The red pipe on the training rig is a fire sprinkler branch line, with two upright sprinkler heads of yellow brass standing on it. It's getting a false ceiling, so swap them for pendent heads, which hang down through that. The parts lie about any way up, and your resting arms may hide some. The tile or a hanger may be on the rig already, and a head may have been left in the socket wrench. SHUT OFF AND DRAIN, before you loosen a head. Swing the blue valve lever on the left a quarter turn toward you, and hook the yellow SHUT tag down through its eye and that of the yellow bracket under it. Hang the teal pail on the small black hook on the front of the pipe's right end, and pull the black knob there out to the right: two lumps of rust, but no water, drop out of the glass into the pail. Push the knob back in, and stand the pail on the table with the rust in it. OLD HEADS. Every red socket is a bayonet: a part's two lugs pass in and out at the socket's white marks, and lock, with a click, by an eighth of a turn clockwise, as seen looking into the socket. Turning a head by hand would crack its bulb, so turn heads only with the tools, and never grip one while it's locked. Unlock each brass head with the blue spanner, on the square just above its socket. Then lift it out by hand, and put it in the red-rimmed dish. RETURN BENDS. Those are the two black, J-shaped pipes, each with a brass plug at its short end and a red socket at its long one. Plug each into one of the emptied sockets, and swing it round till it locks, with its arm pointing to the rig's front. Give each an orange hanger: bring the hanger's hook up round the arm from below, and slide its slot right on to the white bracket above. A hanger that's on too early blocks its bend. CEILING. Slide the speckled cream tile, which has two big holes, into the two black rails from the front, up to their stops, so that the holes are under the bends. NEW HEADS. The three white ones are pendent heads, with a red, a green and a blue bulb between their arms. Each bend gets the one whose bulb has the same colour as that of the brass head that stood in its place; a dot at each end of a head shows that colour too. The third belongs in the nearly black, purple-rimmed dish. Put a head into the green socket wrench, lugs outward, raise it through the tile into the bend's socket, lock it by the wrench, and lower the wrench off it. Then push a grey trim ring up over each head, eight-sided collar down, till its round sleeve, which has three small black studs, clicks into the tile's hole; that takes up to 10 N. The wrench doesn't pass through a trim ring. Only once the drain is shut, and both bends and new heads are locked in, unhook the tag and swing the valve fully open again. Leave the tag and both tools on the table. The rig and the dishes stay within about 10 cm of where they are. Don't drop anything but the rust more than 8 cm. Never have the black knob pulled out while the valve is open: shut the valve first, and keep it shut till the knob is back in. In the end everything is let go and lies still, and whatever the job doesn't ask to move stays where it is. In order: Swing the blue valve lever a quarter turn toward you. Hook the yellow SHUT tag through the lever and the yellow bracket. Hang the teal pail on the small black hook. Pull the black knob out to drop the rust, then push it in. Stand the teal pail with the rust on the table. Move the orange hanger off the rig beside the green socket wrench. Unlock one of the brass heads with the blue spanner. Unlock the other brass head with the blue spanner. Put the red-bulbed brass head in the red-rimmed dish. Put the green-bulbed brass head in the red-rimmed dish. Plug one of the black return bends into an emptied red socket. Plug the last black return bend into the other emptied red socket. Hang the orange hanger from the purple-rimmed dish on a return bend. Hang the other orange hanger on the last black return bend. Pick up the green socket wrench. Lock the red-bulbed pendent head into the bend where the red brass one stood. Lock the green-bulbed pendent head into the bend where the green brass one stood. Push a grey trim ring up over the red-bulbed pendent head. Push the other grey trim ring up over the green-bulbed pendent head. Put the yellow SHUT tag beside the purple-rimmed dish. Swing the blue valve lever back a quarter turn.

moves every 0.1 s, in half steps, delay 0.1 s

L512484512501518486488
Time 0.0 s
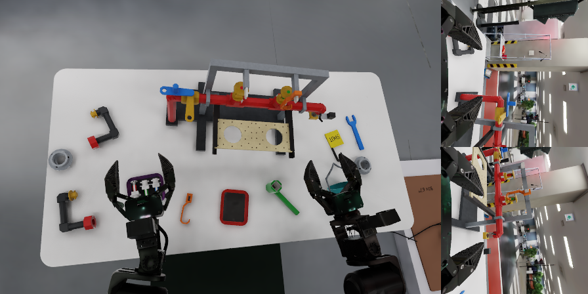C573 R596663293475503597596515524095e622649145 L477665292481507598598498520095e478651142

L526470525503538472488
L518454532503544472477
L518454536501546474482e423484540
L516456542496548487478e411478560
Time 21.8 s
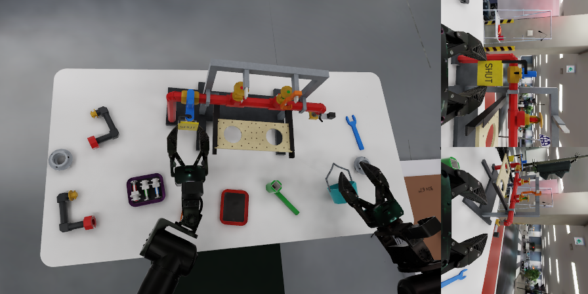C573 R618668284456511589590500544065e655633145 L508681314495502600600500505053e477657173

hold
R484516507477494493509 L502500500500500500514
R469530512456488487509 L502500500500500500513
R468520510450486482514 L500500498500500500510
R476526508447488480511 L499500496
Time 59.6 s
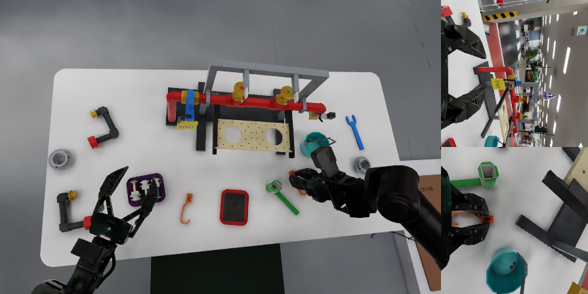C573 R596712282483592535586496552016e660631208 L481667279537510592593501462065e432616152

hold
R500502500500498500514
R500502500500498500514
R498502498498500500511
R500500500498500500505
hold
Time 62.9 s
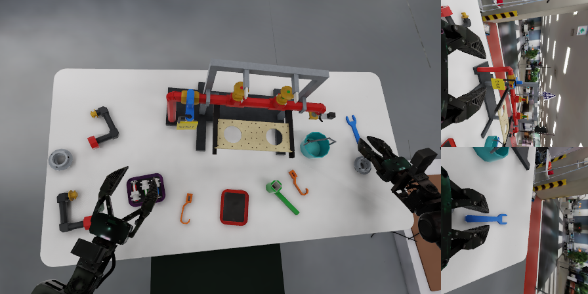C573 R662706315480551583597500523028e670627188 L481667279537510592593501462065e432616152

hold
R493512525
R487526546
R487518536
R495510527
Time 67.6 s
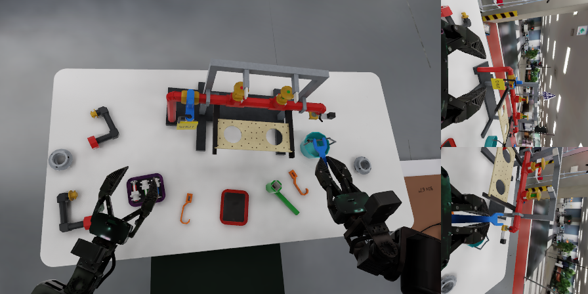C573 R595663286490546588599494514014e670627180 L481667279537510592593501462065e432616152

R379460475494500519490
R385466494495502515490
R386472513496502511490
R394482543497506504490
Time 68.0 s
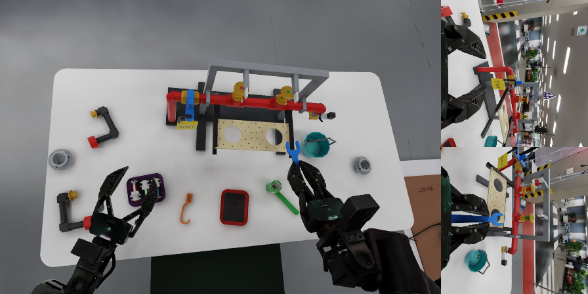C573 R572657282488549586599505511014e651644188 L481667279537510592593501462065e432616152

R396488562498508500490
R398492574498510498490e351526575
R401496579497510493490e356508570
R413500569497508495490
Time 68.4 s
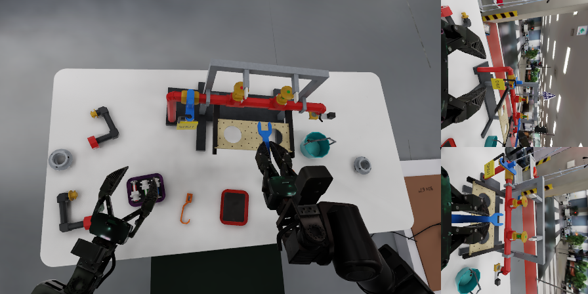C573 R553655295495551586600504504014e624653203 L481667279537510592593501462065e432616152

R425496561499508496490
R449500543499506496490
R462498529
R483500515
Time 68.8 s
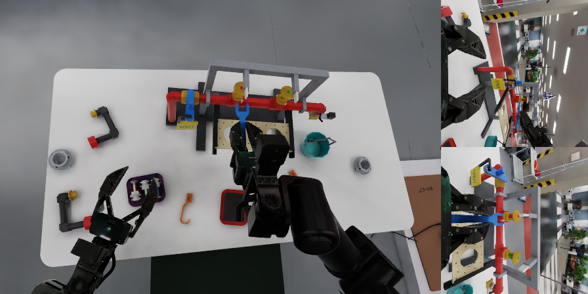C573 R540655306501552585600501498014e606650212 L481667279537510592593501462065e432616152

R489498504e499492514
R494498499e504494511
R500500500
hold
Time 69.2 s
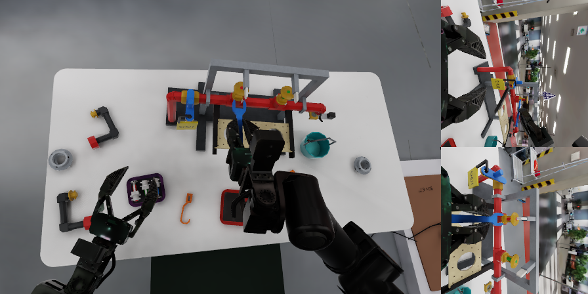C573 R538655307501552585600501498014e605649215 L481667279537510592593501462065e432616152

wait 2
R495500503502502498490
R495502507
R495502507
R498498510e513490519
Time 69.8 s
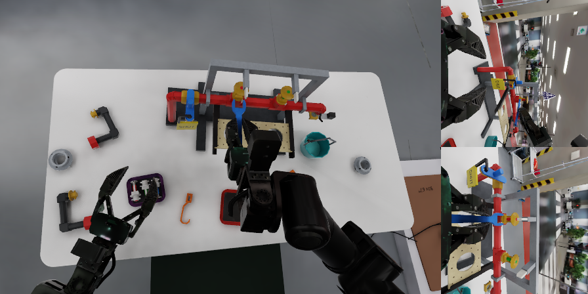C573 R538656308502551586600500498014e605649215 L481667279537510592593501462065e432616152

R498498512e514488521
R503498515
R502500513
R501500515
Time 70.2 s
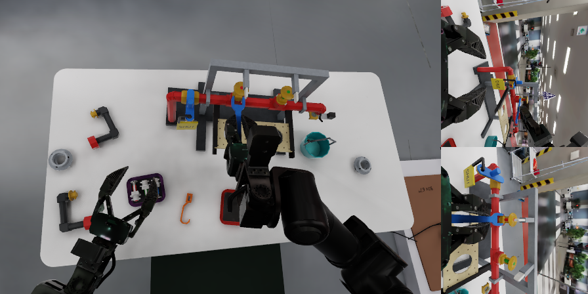C573 R538655310502551586600500498014e607647218 L481667279537510592593501462065e432616152

R499500514
R501498515e513488519
R501498515e516486521
R506498511502486498490
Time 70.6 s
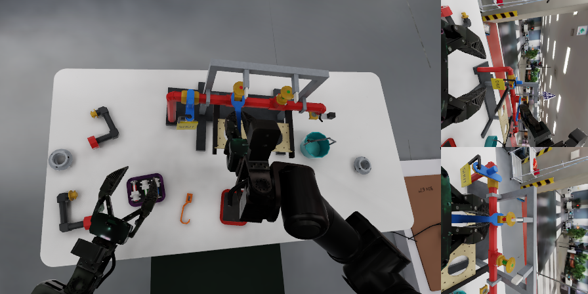C573 R538655313502551586600501497014e608646220 L481667279537510592593501462065e432616152

R509500504500472498490
R510498500500480500490
R510494502502482500490
R510496500500474500490
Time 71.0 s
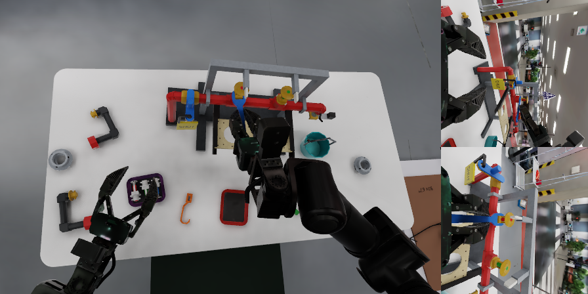C573 R539656314490551585599499512014e617644223 L481667279537510592593501462065e432616152

R508496502500482500490
R508496502502482500490e549478511
R510496502500474500490e565472511
R508496502500482500490
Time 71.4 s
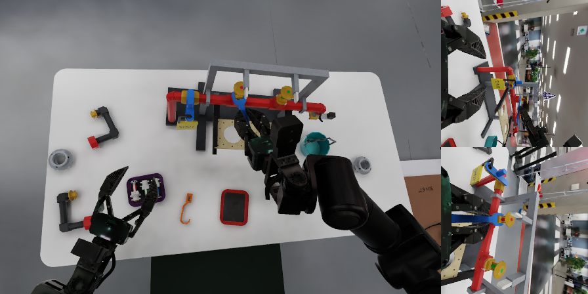C573 R541656314477551583596500527014e627640224 L481667279537510592593501462065e432616152

R507496503500482500490
R509496504500474500490
R510494502502482500490
R509496504502482500490
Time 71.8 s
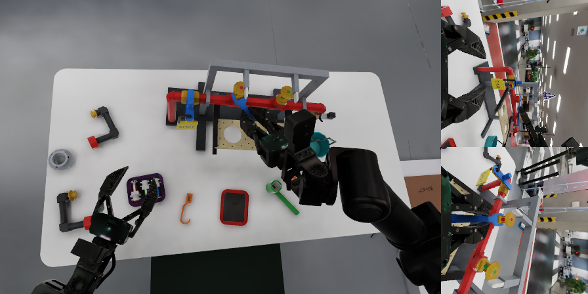C573 R543656314464552578591500542014e637635225 L481667279537510592593501462065e432616152

R509498504500472500490
R509498504500482500490
R509498506500484500490
R507500505500474500490
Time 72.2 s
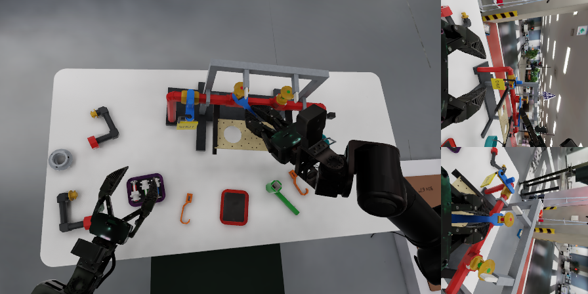C573 R544655315453551572583500555014e644631226 L481667279537510592593501462065e432616152

R509498504500482500490
R509500504500482500490
R507500505500474500490
R507502505500482498490
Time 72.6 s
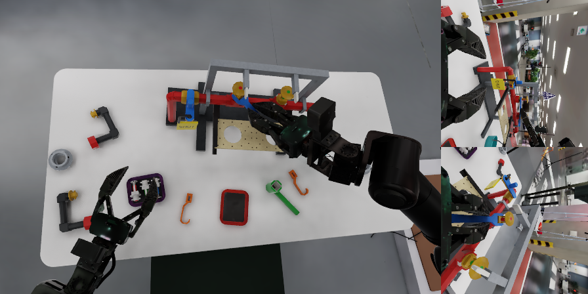C573 R546655316441551563573500568014e649626226 L481667279537510592593501462065e432616152

R504502503
hold
hold
hold
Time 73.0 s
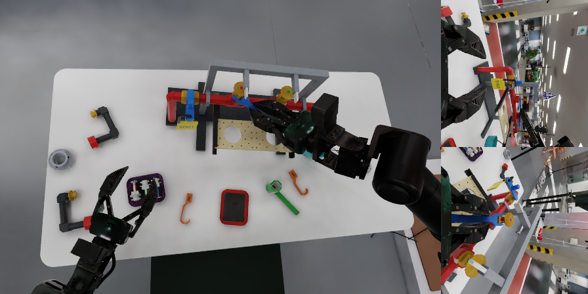C573 R546655317438551560569500572014e652624226 L481667279537510592593501462065e432616152

R513500486500504500490
R526498472500506502490
R534492460503512505490
R541488457507520507490
R539482446510528512490
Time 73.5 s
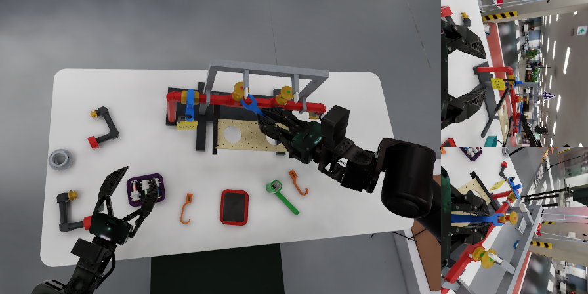C573 R552654311442548565575500566014e656625220 L481667279537510592593501462065e432616152

R540478442515536515490
R533484447512542512490
R531492457506546511490
R522498480497546506490
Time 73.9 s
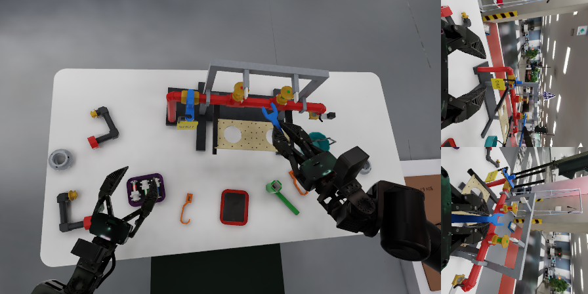C573 R562650303462537585591501541014e660631208 L481667279537510592593501462065e432616152

R519518496486546499490
R513518515482540497490e408558521
R511524527480536496490e405546529
R511514527486528497490
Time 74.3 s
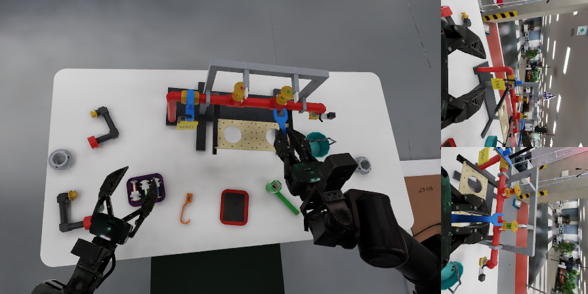C573 R566654303491546588600501510014e646642208 L481667279537510592593501462065e432616152

R506508520490518498490
R506502511496508499490
R501498504
Re493506497
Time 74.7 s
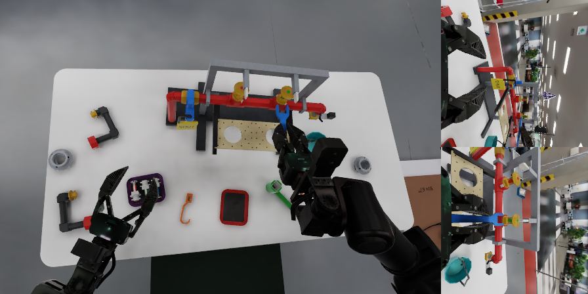C573 R567656305501551586600501499014e637645212 L481667279537510592593501462065e432616152

R504498503e493506497
hold
hold
hold
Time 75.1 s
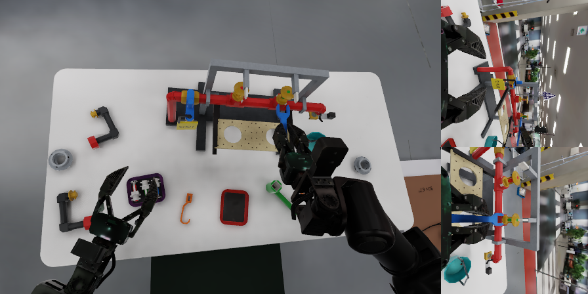C573 R568655306501551586600500499014e637645211 L481667279537510592593501462065e432616152

R501498504
R501498506498500502490
R500500508
R504498513
R502500513e482508499
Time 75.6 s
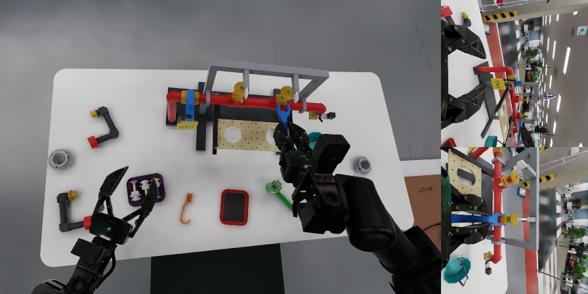C573 R568655307501552586600501499014e636645212 L481667279537510592593501462065e432616152

R500500512e478510496
R500502510
R502502513
R501502515
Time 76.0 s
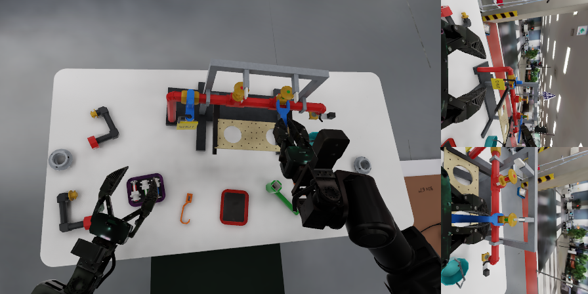C573 R568655309500552585600501499014e634646212 L481667279537510592593501462065e432616152

R501500516
R501498515e484506501
R502498513e482508499
R502502509
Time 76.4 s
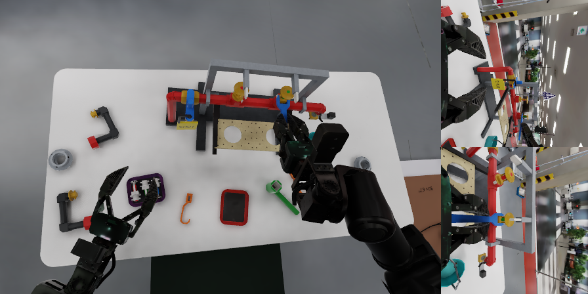C573 R568655312500551586600501499014e633646213 L481667279537510592593501462065e432616152

R507504505498488500490
R512502502500474498490
R512500500500482498490
R510498500500482500490
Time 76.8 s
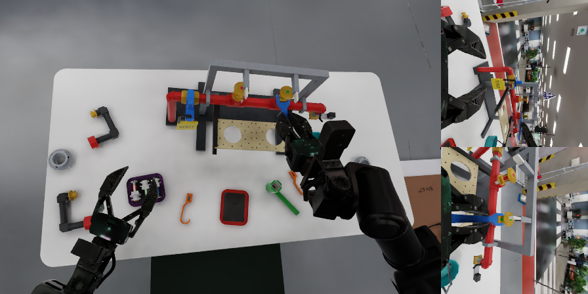C573 R569655313492552585600501509014e638644212 L481667279537510592593501462065e432616152

R510500500500474500490
R500500500500500500490
R500500500500500500490
R496502499500492500490
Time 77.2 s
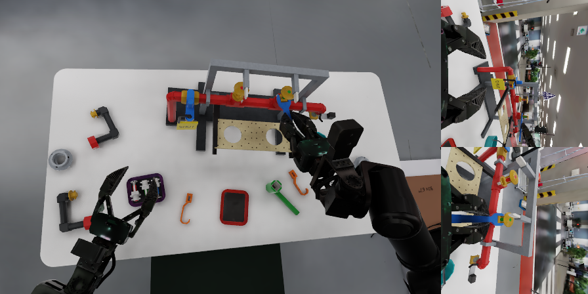C573 R570655313485552584599501517014e643642212 L481667279537510592593501462065e432616152

hold
hold
R503502494500488500490
R507504493500478500490
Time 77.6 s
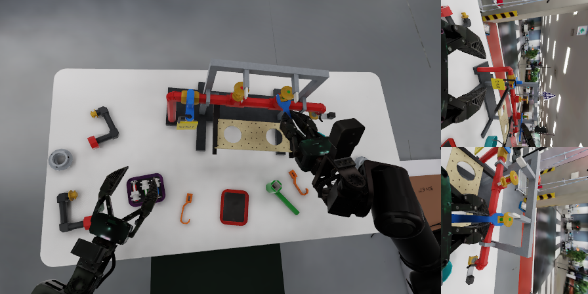C573 R570655313482551584598501521014e646640212 L481667279537510592593501462065e432616152

R509504494498484498490
R509504498498482498490
R508502502500474500490
R514500503500472500490
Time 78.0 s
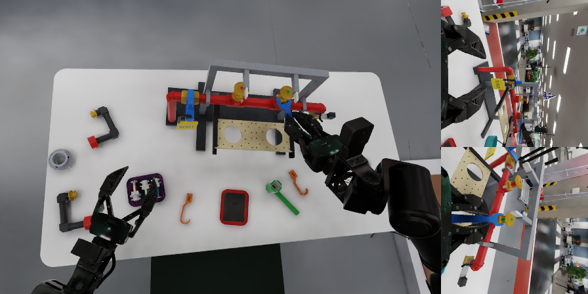C573 R572656313470552580594500535014e654635210 L481667279537510592593501462065e432616152

R512500502498474500490
R511500504500474500490
R511500506500472500490
R511502506498474500490
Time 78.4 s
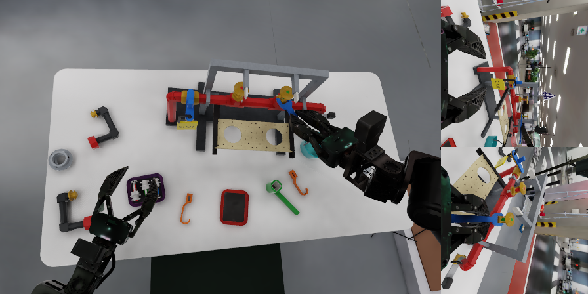C573 R574655314454552572584501554014e662627210 L481667279537510592593501462065e432616152

R511502506500474500490
R511502508500472500490
R509504508498474500490
R507506503498486500490
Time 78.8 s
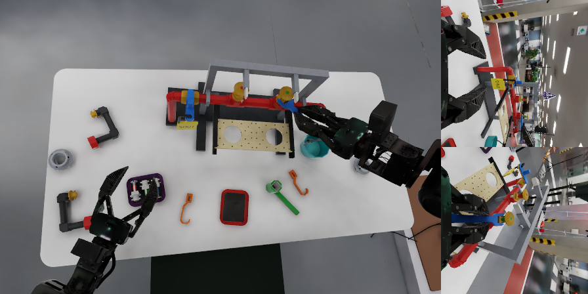C573 R576655315440552561572501570014e666621210 L481667279537510592593501462065e432616152

R504504501
hold
hold
hold
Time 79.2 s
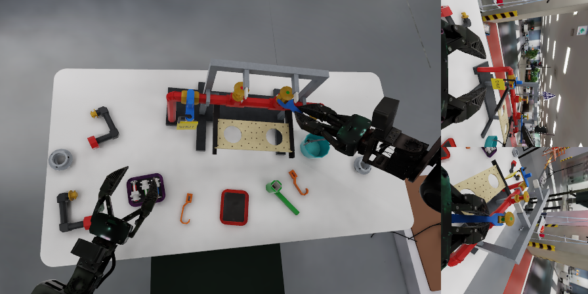C573 R577655316437552558569501573014e668619211 L481667279537510592593501462065e432616152

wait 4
R513502484500502500490
R526502468500504498490
R537506446494502497490
R541504435491500496490
R553500437487504495490
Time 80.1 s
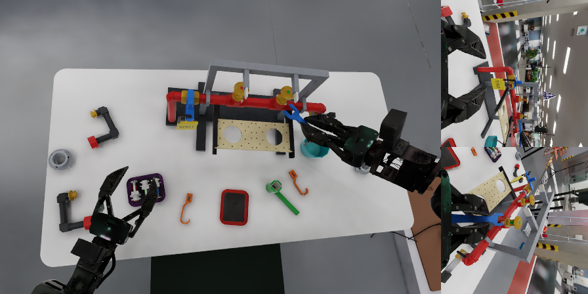C573 R582657307438554557569503572014e673614205 L481667279537510592593501462065e432616152

R559498438483504495490
R572488465482510497490
R581480491484518499490
R593470524485524501490
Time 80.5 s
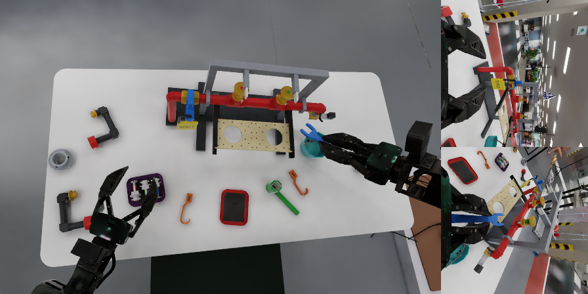C573 R594655296441562552573512567014e680602197 L481667279537510592593501462065e432616152

R602464544487530506490
R606458555489532506490
R607458555489532506490e501492504
R606456555488532508490
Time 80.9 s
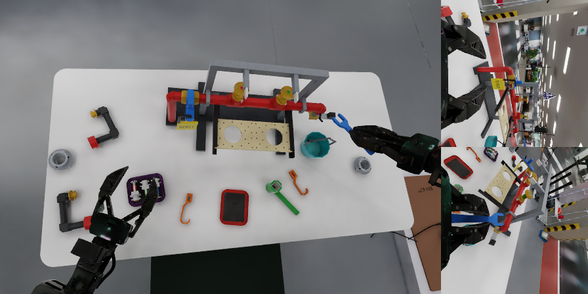C573 R613649303449567555584523549014e682593196 L481667279537510592593501462065e432616152

R603452557488532508490
R593462555493528507490
R582474550495526507490
R558514536500516502490
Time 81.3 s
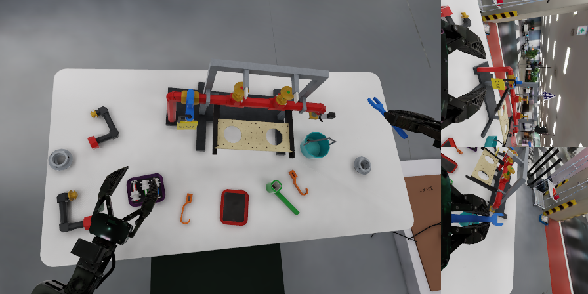C573 R633643313458569559591531529014e681595199 L481667279537510592593501462065e432616152

R535540527506506499490
R510584510509496494490
R495610503516490491490
R481626492516484491490
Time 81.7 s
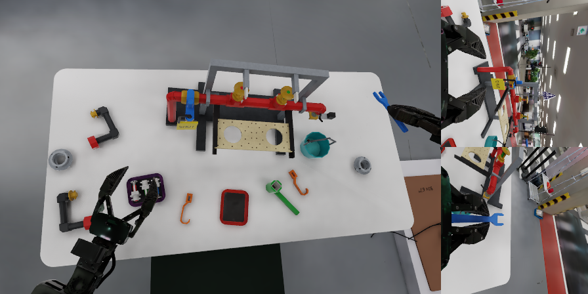C573 R640652319461565565592527529014e681599199 L481667279537510592593501462065e432616152

R480632488514484490490
R479630492516484491490
R483628495516486491490e470584488
R483626493516486493490e461588492
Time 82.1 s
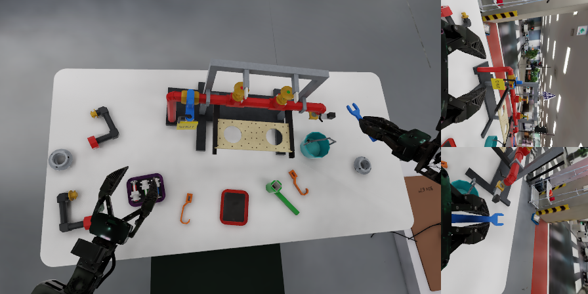C573 R636676319458559569589514543014e678610195 L481667279537510592593501462065e432616152

R482622497516488493490
R488612498514492492490
R488600498511492496490
R496574501507496497490
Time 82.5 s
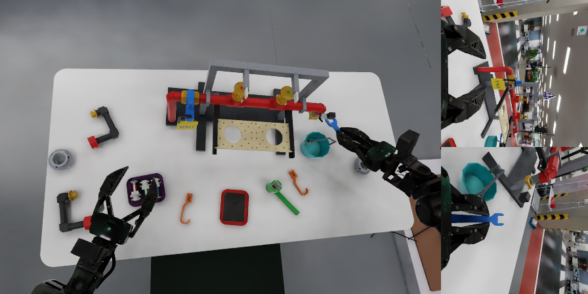C573 R633700318454553571585503553014e669626195 L481667279537510592593501462065e432616152

R500558502502498498490
R501532504
R503520505
R502508502
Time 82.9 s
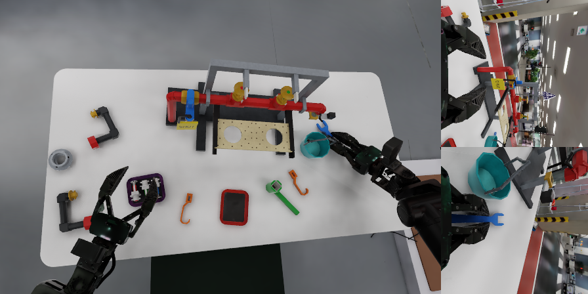C573 R633710318453552571584501555014e664632197 L481667279537510592593501462065e432616152

hold
hold
hold
R502500502500502500514 L536488501509504496500
R502500502500502500514 L571476501516508491500
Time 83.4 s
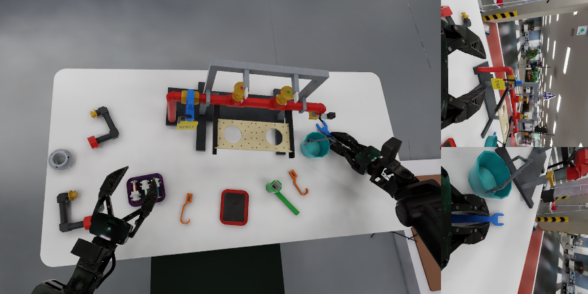C573 R633711318453552571584501555014e663633198 L482667279538509592592501462065e433618152

R502498498500500500511 L601468503519510487494
R503496496500500500505 L617460508518510489494
R511488486 L629456508516508489494
R519480477 L633450507516508489500
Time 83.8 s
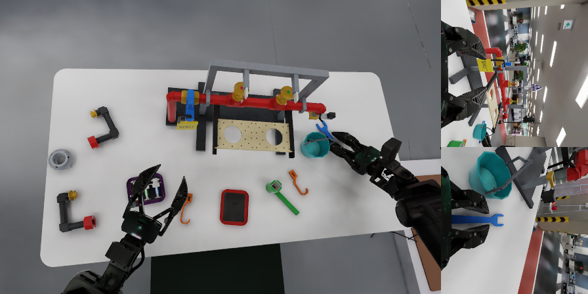C573 R632710318453552571584501555026e664632196 L503661279544496589590500456060e441630152

R526462462504504501500 L628452512516508489500
R524446450508506502500 L620456521516508489500e575570525
R518426438513510505500 L594464549514506490500
R513412433519514508500 L568476572509504494500
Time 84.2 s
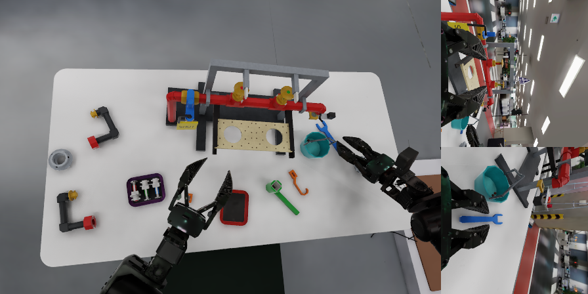C573 R637700311455547576586500551026e672624188 L528652282549482586587499450058e454644157

R501402429522516510500 L533482604509504496500
R498396428524520513500 L512490627509504496500
R492406433522518512500e520442447 L496494626507500497500
R491422439519514510500e509460451 L497492611
